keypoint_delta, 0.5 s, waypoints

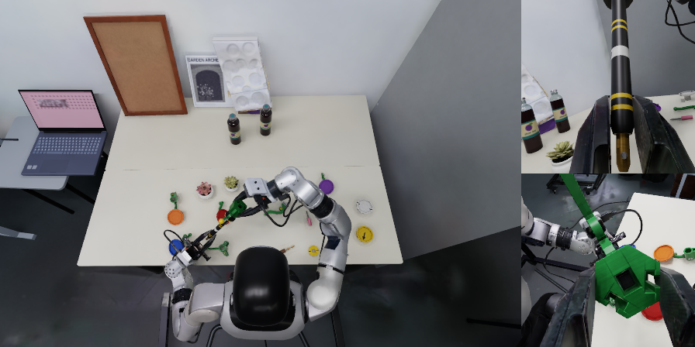R -58 724 248, -84 43 -33, -34 5 94, 40. L -157 875 207, 72 -44 53, 67 25 -70, 15. Camera 1030, 0 90 44, 100 -1 0

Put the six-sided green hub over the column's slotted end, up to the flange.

R490512496487502537514498461 L500501499489496512509504492
